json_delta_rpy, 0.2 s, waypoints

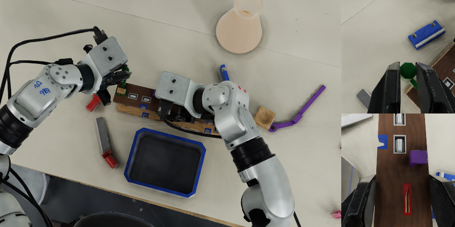R 338 22 75, 3 71 -71, 100 -3 1, 44. L 375 109 113, 48 -52 -70, -74 -68 0, 14. Camera 102 -44 918, 25 6 -97, 22 -98 0

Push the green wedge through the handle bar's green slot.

{"right": {"position": {"x": -0.6, "y": -0.9, "z": -2.9}, "rotation": {"roll": -0.2, "pitch": 0.6, "yaw": -1.0}, "grip": 0.00}, "left": {"position": {"x": -11.8, "y": -0.1, "z": -3.2}, "rotation": {"roll": -0.4, "pitch": 0.7, "yaw": 0.1}, "grip": 0.00}}
